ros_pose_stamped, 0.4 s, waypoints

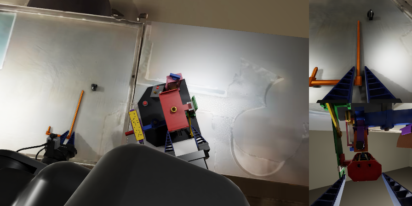R 263 -46 205, 80 55 -25, -56 83 0, 79. L 124 377 -17, 84 15 -51, 16 -99 -3, 24. Camera 140 -1 973, 23 9 -97, 35 -94 0
right_pose: {position: {x: 0.2625, y: -0.0465, z: 0.2047}, orientation: {x: -0.235, y: 0.756, z: 0.179, w: 0.584}}
right_gripper: {position: 0.0792}
left_pose: {position: {x: 0.1244, y: 0.3772, z: -0.0173}, orientation: {x: -0.868, y: -0.064, z: -0.490, w: 0.051}}
left_gripper: {position: 0.0239}

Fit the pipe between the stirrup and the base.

right_pose: {position: {x: 0.2622, y: -0.0468, z: 0.2047}, orientation: {x: -0.234, y: 0.756, z: 0.179, w: 0.584}}
right_gripper: {position: 0.0787}
left_pose: {position: {x: 0.1253, y: 0.3791, z: -0.0186}, orientation: {x: -0.868, y: -0.065, z: -0.489, w: 0.052}}
left_gripper: {position: 0.0203}
